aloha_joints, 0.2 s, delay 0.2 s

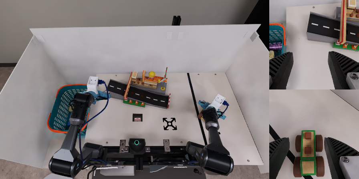R joints -19 60 -31 -39 28 53, 252 -441 125, 53 -48 -70, -66 -75 1, 61. L joints -11 59 -65 4 61 -4, 282 254 257, 64 -6 -76, -9 -100 -1, 59. Camera -196 35 1006, 56 2 -83, 0 -100 -2
[-0.188, 1.026, -1.130, 0.067, 1.058, -0.072, 0.63, -0.328, 1.046, -0.539, -0.673, 0.485, 0.916, 0.65]

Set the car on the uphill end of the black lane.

[-0.188, 1.026, -1.130, 0.067, 1.058, -0.072, 0.64, -0.363, 1.168, -0.476, -0.941, 0.340, 1.194, 0.64]
